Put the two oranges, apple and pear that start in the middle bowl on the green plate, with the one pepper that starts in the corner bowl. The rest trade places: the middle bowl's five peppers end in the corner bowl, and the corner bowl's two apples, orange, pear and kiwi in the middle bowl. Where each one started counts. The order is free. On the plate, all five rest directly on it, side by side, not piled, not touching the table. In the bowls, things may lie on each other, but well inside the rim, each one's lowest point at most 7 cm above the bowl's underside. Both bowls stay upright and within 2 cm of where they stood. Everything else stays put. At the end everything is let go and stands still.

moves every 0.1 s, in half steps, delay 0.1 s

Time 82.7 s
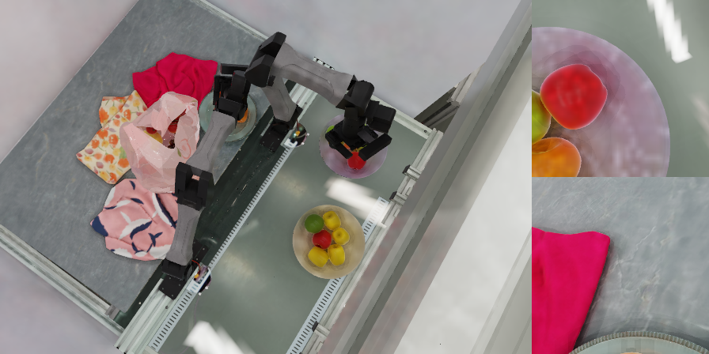C580 R466753371474565572596528509064 L559732323516594470416497445062

R521438463505494485500 L525558468490520492500
R529454441496494479500 L528552470495512492500
R537466420489496471500 L531548473495504489500
R539472409483498470500 L527554478499500491500
R541470400477500472500 L523552483499498491500
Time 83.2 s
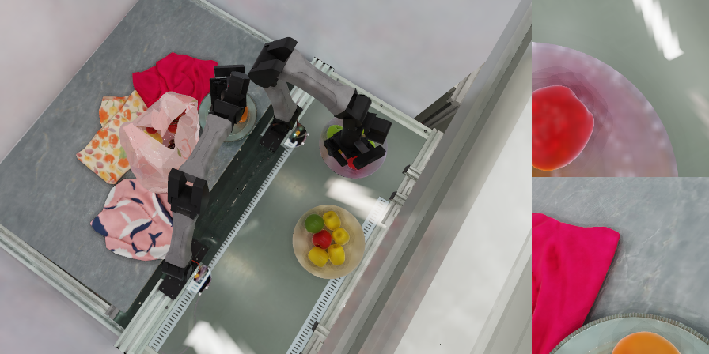C580 R467746364477568570597517515064 L561744319513593467412495453062

R542468398474502474500 L523544483499496491500
R538478393469504477500 L523538483499496491500
R532484383467508485500 L522520486498496489500
R529488377467512490500 L520506490498496489500
R527490374467514493500 L519496493496496490500
